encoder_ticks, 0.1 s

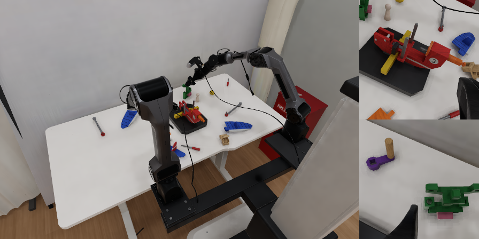R joints 16 133 -101 19 23 -27, 564 -109 133, 56 31 -77, 49 -87 0, 91. L joints 2 89 -41 -73 59 110, 283 138 232, 21 -81 -55, -88 -40 25, 0. Camera -392 449 840, 66 -33 -68, -45 -89 0
2229,3563,897,2265,2307,1736,91,2067,3064,1582,1220,2718,3294,0

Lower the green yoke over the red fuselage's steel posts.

2228,3561,896,2268,2307,1731,92,2068,3064,1582,1220,2720,3297,0
